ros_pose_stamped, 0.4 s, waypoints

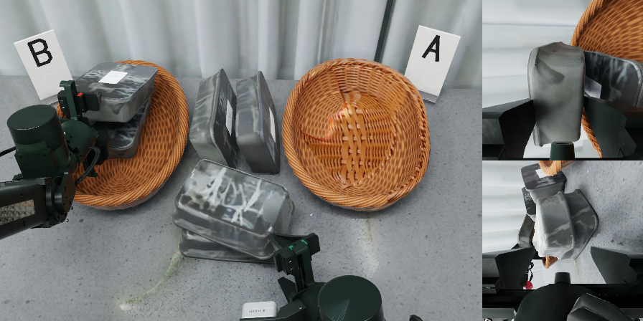R 327 -23 86, 80 48 -35, -31 -18 -94, 83. L 584 277 131, 96 -11 -24, -24 2 -97, 49. Camera -1 1 699, 64 5 -77, 4 -100 -3
right_pose: {position: {x: 0.3269, y: -0.0230, z: 0.0863}, orientation: {x: -0.714, y: 0.409, z: -0.280, w: 0.495}}
right_gripper: {position: 0.0832}
left_pose: {position: {x: 0.5844, y: 0.2773, z: 0.1307}, orientation: {x: -0.525, y: 0.586, z: -0.463, w: 0.409}}
left_gripper: {position: 0.0486}

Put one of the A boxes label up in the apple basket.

right_pose: {position: {x: 0.3518, y: -0.0080, z: 0.0774}, orientation: {x: -0.714, y: 0.410, z: -0.280, w: 0.494}}
right_gripper: {position: 0.0836}
left_pose: {position: {x: 0.5854, y: 0.2773, z: 0.1289}, orientation: {x: -0.542, y: 0.599, z: -0.444, w: 0.389}}
left_gripper: {position: 0.0732}
